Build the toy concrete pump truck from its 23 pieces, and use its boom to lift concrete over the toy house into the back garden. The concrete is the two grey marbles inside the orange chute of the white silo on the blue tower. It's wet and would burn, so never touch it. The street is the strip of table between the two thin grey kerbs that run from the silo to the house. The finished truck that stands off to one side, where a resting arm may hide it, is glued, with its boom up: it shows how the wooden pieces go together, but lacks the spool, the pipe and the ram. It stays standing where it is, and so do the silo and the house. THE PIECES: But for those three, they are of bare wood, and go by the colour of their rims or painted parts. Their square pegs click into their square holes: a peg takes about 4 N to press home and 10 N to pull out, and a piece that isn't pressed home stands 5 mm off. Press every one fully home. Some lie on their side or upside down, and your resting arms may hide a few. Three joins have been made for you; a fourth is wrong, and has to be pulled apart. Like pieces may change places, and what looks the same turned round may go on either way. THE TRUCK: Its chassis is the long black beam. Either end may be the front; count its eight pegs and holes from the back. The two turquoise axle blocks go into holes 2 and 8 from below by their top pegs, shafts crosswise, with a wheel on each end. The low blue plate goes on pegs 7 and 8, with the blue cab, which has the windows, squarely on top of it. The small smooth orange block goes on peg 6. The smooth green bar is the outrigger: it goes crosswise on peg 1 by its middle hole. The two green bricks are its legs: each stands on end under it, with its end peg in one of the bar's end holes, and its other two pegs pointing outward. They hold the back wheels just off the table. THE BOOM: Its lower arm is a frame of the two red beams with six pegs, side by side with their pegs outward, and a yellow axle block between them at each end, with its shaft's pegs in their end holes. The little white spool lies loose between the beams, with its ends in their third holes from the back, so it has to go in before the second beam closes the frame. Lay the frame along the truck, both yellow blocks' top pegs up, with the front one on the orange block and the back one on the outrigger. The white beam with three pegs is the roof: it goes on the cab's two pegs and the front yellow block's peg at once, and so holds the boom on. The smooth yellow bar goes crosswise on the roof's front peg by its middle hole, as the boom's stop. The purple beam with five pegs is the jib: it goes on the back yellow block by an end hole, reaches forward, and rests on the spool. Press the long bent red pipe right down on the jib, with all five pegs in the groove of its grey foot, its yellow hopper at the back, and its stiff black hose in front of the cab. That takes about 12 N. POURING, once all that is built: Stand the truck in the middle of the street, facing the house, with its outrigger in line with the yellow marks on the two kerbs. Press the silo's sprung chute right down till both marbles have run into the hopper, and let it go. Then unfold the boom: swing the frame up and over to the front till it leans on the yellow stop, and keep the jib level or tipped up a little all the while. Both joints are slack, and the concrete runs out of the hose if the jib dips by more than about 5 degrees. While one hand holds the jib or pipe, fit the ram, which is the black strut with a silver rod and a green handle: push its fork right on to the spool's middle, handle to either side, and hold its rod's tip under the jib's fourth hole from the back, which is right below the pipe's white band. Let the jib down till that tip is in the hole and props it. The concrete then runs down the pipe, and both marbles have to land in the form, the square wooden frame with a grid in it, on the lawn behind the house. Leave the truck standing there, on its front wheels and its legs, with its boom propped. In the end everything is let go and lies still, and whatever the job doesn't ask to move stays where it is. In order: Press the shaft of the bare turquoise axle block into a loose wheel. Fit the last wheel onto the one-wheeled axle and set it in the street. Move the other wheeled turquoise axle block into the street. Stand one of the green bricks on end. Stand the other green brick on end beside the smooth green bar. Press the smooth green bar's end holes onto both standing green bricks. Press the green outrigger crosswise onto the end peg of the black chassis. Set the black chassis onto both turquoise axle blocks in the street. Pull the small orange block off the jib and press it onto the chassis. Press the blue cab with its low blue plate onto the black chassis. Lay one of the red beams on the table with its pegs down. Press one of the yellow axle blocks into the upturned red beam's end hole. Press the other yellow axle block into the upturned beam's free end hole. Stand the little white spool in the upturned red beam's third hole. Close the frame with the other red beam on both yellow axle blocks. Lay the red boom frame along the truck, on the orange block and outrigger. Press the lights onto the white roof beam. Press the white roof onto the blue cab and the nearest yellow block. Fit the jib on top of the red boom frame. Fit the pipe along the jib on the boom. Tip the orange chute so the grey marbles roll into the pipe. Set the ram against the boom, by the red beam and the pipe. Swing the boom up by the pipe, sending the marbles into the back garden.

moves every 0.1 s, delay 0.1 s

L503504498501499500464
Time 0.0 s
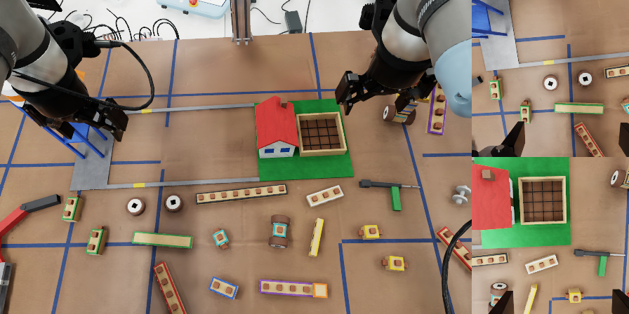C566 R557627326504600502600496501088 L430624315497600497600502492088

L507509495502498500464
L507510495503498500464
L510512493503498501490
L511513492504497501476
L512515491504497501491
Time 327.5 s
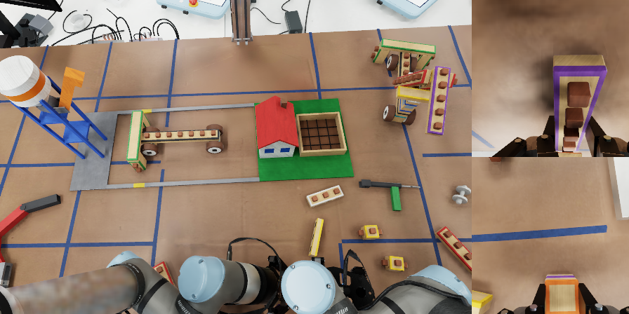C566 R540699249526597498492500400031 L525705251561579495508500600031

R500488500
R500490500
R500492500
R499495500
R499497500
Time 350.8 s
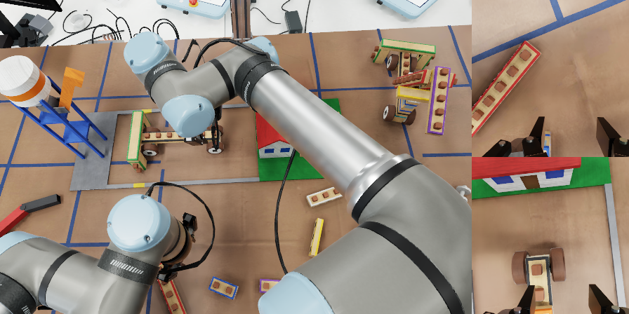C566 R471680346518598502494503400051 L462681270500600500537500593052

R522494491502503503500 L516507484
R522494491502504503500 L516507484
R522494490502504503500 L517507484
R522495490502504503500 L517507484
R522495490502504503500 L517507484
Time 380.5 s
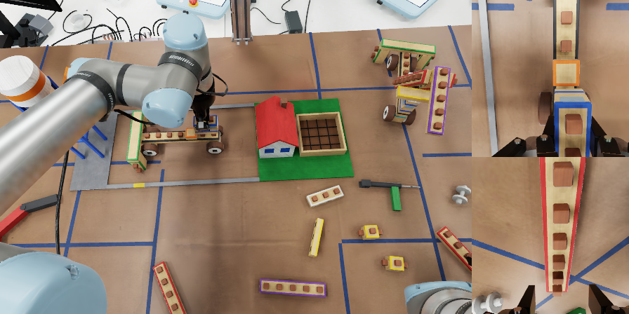C566 R630694269469582548416500446051 L471680354497600500498500600032

L502503497
L502504497
L502503498
L501503498
L501504498
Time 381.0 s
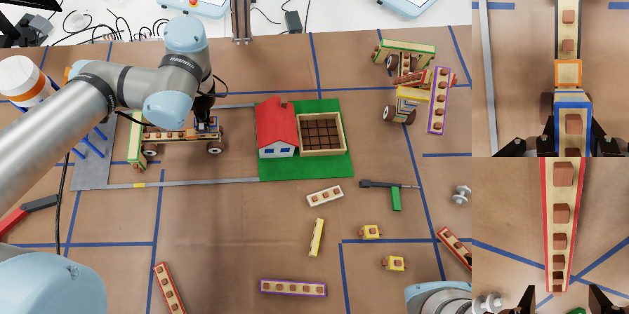C566 R630694269469582548416500446051 L471681354497600500498500600032

L501503498
L501503499
L501502499
L501501499
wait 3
L500501499
L500502499
L500503499
L500503499
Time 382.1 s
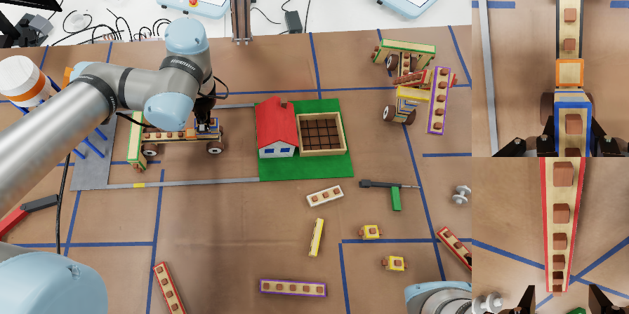C566 R630694269469582548416500446051 L471682354497600500498500600032

L499504500
L499504500
L499505500
L499505500
L499504500
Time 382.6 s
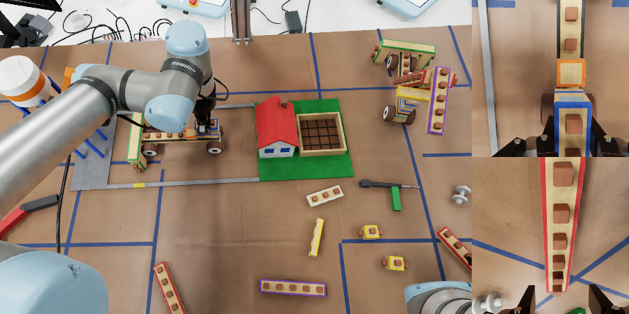C566 R630694269469582548416500446051 L471683353497600500498500600032

L499504501
L499504501
L499505501
L499504501
L499505500
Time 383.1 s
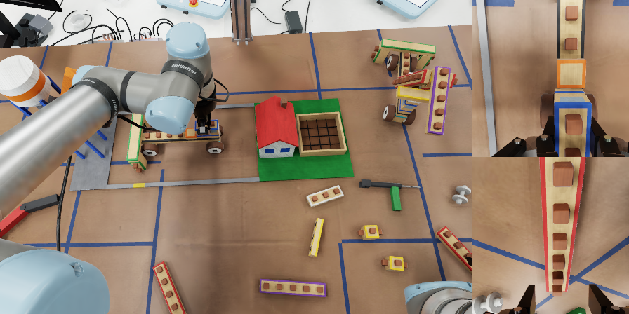C566 R630694269469582548416500446051 L471684353497600500498500600032

L499506500
L499506499
L499504500
L499504500
L499504500
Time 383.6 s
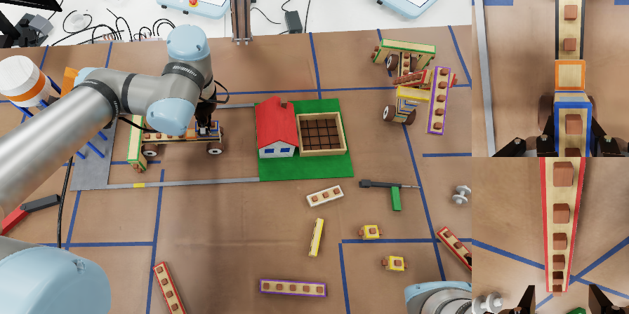C566 R630694269469582548416500446051 L471686353497600500498500600032

L499504500
L499505500
L499505500
L499505500
L499504500
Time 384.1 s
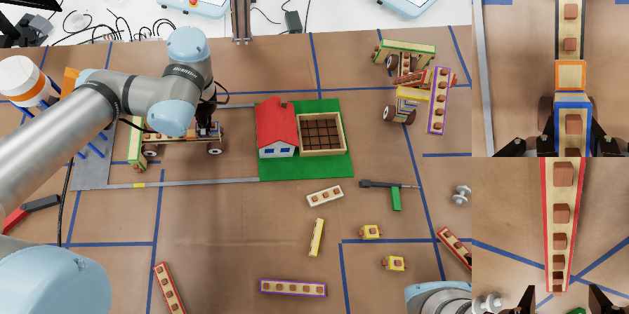C566 R630694269469582548416500446051 L471687353497600500498500600032

L499503501
L499502501
L499502501
L499502501
L500500500
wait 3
L500500500500500500516
L500500500500500500516
L500500500500500500516
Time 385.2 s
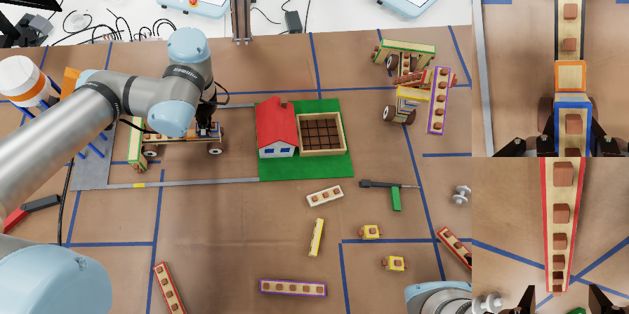C566 R630694269469582548416500446051 L471687353497600500498500600032

L500500500500500500516
L500500500500500500514
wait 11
R500502501 L500496500
R499505502 L500491500
R498507504 L500486500
